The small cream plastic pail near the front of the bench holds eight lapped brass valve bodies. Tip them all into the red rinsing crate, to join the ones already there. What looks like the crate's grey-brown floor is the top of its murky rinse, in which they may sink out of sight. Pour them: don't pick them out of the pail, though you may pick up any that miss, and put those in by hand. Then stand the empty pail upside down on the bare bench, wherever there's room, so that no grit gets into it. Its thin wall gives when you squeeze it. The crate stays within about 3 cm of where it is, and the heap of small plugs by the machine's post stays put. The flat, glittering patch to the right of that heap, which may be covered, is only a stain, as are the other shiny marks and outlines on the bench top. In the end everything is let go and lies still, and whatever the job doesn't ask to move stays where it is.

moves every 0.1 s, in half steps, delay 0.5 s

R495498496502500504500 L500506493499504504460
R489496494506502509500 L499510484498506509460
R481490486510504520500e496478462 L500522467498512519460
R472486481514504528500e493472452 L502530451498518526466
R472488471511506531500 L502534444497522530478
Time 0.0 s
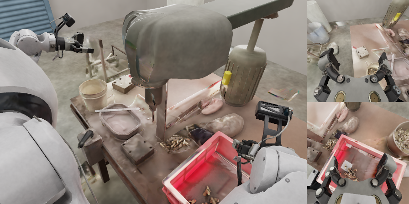C540 R573614338528563573593501464121e496615260 L430604478581528551553502415121e359631384

R468488473515506534500 L502536444497522533490e423474532
R467484475516506532500e483486467 L502536444499522532500e413464539
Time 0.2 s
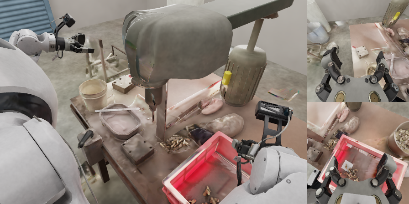C540 R572614338527563573593503464121e496615259 L430605477581530550552502414099e359631384

R467484475517506533500e480480457 L500542440497524533500
R467488470513506532500 L499542439496524535500
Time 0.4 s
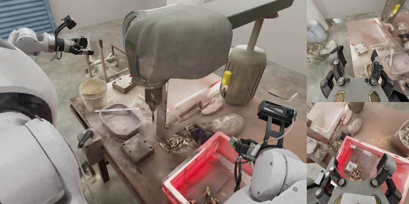C540 R569612337522560577592514463121e495614256 L430607473581537545547505412071e356630385

R466488472515506534500 L500536440497524533500e441454551
R467484475517506533500e475494473 L502536441497524530500e440444560
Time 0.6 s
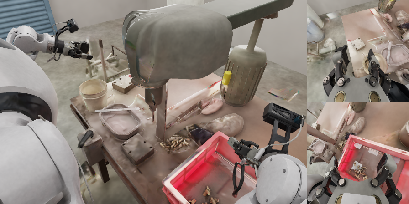C540 R565611335516559579589526462121e494612253 L430611467580546539539508408057e350628387

R468484476517506533500e473486467 L499542442497524533500
R468490473513506532500 L499538444496522532500
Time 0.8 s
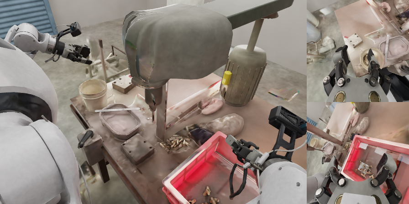C540 R561608333510555583584540463121e493611251 L430615461577556532531511406056e343625391

R471490478513504530500 L502528451498520526500e476446562
R479492484510504520500e478488476 L502520464500514520500e471440558
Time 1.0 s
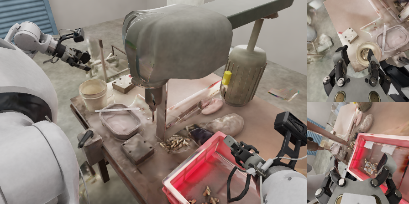C540 R558607330506551586578551464121e490610248 L430619455572565525522513403056e338622395

R485494486508504516500e480478467 L497520470501512518500
R482498487505502516500 L501516473499512514500
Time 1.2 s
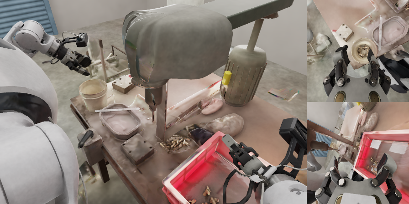C540 R554604328501545589570563467121e488611246 L430623449566573518512513402056e333617401

R486496489505502514500 L501512476499510512500e490456540
R489496492504502511500e488478476 L500510483498508509500e486444542
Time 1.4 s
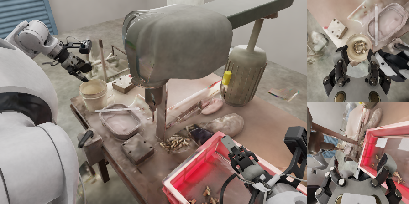C540 R551603326498541591562572469121e485610244 L430627444559580512504512401056e331613406

R489496494504500508500e489468469 L496512489500506510500
R492502494500500507500 L499510492500504507500
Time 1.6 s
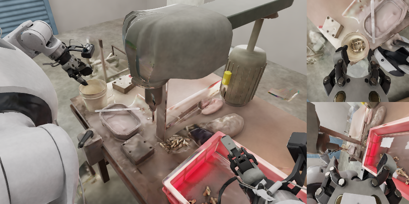C540 R549602324496536593556578472121e483610242 L430629440553584509498512401056e329607411

R494500495501500506500 L499506492500504507500e495460529
R492496497504500505500e490476480 L499506492500504507500e492448534
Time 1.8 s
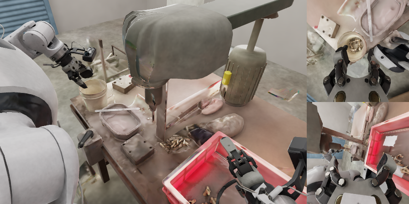C540 R547602323495535594551581473121e482608240 L430631437550586507494511401056e329605414

R491496496502502507500e489470474 L495508494501506508500
R492502494498500506500 L499508492501504506500
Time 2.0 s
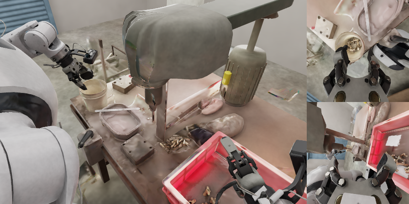C540 R546601323494532595548584475121e480607238 L430632436547588505491511401056e327600418

R497500498 L500504497e498476513
Le494476511
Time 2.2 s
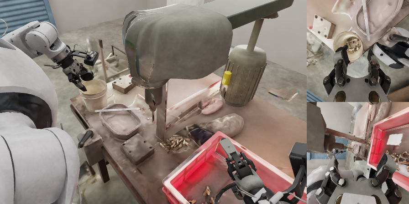C540 R545601322494532595546585475121e480605236 L430633435546589504490510401056e327598420

hold
hold
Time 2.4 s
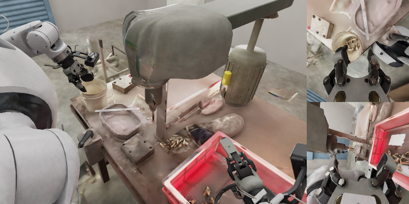C540 R545600322494529595544586476121e479603235 L430633434543590503488510401056e327594423

hold
L501516498
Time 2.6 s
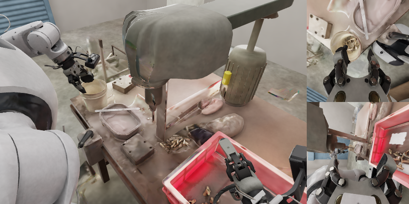C540 R544600321493530595543587476121e478601233 L430634433542591503486509401056e327593424

L503532500
L501548498e495488504
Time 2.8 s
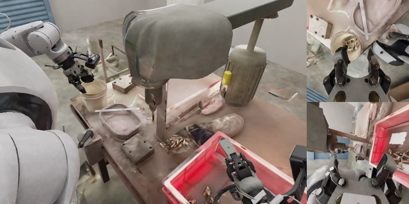C540 R544600321493530595543587476121e478601233 L430634433542591503486510401056e327591425

L500550497e494484505
L494544501
L498536499
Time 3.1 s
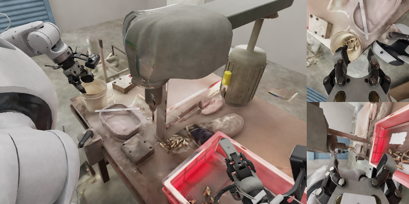C540 R544600321493530595543587476121e478601233 L430634433542591504486510401056e327591425

L500530497
L500524497
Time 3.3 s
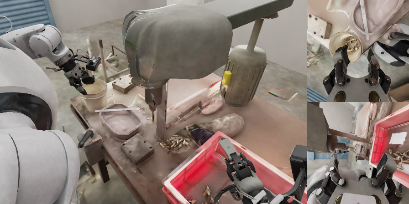C540 R544600321493530595543587476121e478601233 L431638433542591503486510401056e327591425

L501520498497500500500
L501518498e502494504
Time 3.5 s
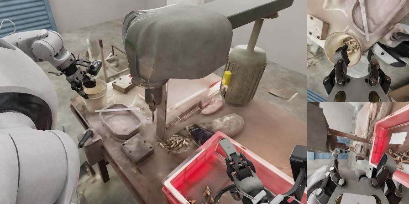C540 R544600321493530595543587476121e478601233 L431642433542591503486510401056e326590425

L500518500e501492506
L498516503
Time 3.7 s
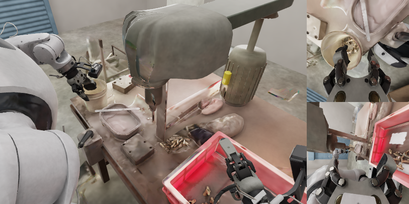C540 R544600321493530595543587476121e478601233 L431645433542591504486510401056e326591424

L499516502
L500510500
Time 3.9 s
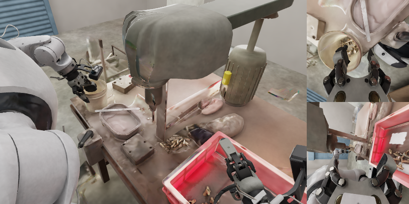C540 R544600321493530595543587476121e478601233 L431648433542591503486510401056e326591424

L498504499
hold
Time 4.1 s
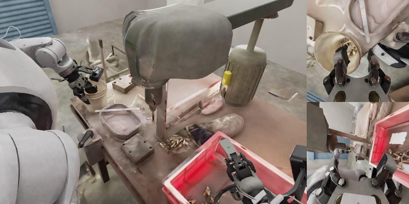C540 R544600321493530595543587476121e478601233 L431649433542591502486509401056e326591424

hold
hold
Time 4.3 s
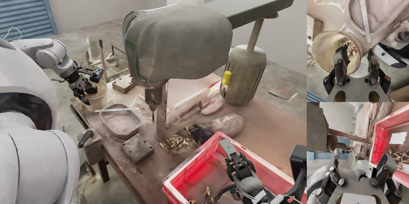C540 R544600321493530595543587476121e478601233 L431651433542591503486509401056e326591424

hold
R490504500501502506500 L500500500500500500460
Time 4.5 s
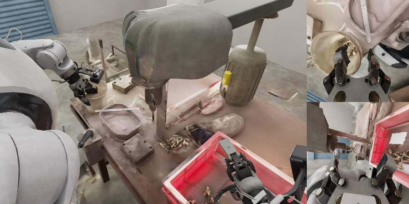C540 R544600321493530595543587476121e478601233 L431651433542591503486509401056e326591424

R479508501502502511500 L500500500500500500460
R458516503503502522500 L500500500500500500460
R442522504503502532500e457486477 L500500500500500500476
R434528505502502537500e449480474 L500500500500500500490
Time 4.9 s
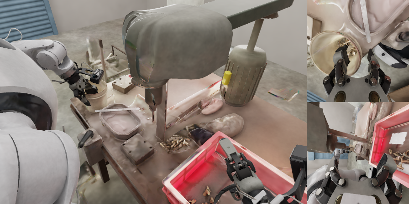C540 R544600321493530595543587476121e478601233 L431651433542591502486509401056e326591424

R429534504501502538500 L500500500500500500490
R456522502500502523500 L500500500500500500490
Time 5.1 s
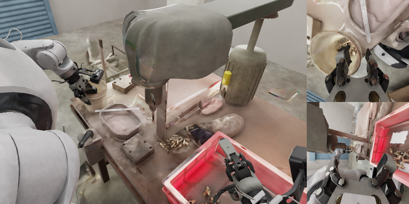C540 R543600321492530595540588476121e477601233 L431651433542591502486509401033e326591424

R456520502502502524500 L500486500
R441522505503502532500e455482486 L500472500
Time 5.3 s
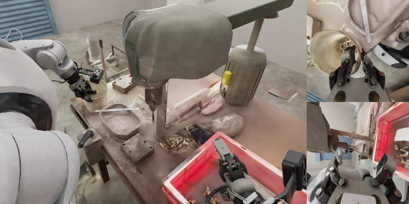C540 R538602322491527596531592477121e474602232 L431651433542591502486509401011e326591424

R455520503502502524500e468478483 L503474502
R460520503499502522500 L508454503
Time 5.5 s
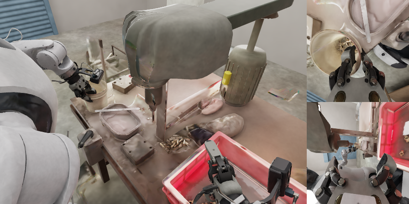C540 R532604322488525596518596477121e469600230 L431651433542591502486509401011e326591424

R454518505501502526500 L506434499
R452520504502500527500 L510426503
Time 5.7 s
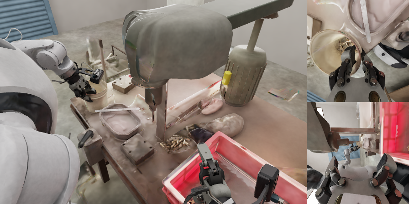C540 R527606323486524596510597478121e465600229 L431651433541591502486509401011e326591424

R453520502502502527500 L520432493e519482524
R449520504502502527500e463482492 L530434483500500497490e533490530
